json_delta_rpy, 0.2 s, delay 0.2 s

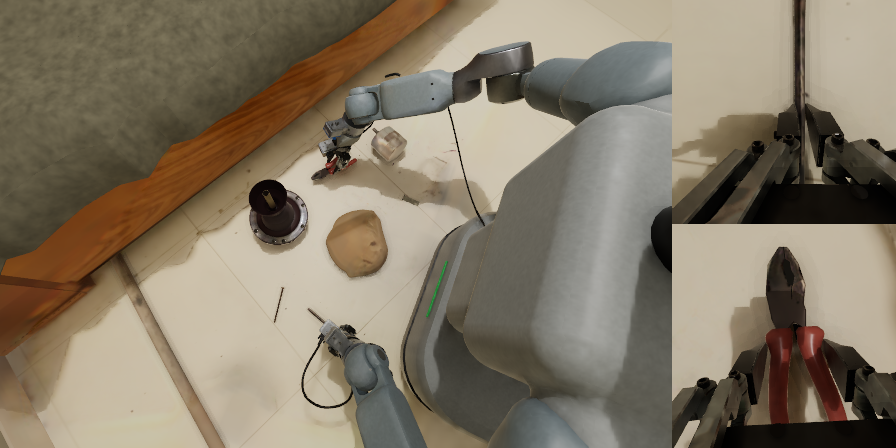R 471 -297 37, 20 26 -94, 76 -65 -1, 48. L 244 210 11, 33 -10 -94, -27 -96 1, 9. Camera 252 174 1056, 11 -27 -96, -92 -40 0

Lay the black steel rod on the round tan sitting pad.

{"right": {"position": {"x": -37.8, "y": 37.2, "z": 10.6}, "rotation": {"roll": 0.2, "pitch": -0.2, "yaw": -1.2}, "grip": 0.06}, "left": {"grip": 0.00}}
